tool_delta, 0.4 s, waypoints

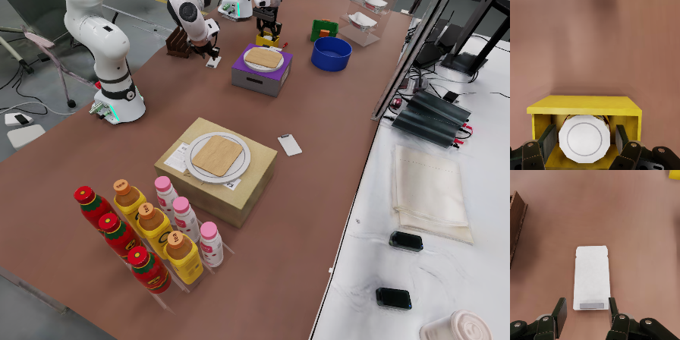R -183 780 1260, 11 83 55, 98 1 -21, 49. L 116 797 1498, -2 100 -5, -86 0 52, 65. Camera 841, 5 80 59, 100 -6 0

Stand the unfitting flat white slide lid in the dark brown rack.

R486502538499502499501 L500500500500500500501
